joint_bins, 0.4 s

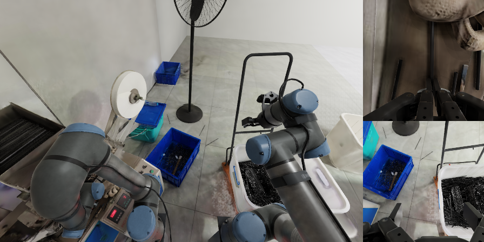R joints -72 -54 -112 -76 82 16, 376 -281 1113, 48 0 -88, -1 -100 -1, 88. L joints 2 -111 -140 -19 90 102, 117 603 624, 1 -1 -100, -19 -98 0, 5. Camera -118 43 1648, 69 4 -72, 5 -100 -1

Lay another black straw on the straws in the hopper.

128 128 128 128 128 128 255 144 157 130 97 128 145 0
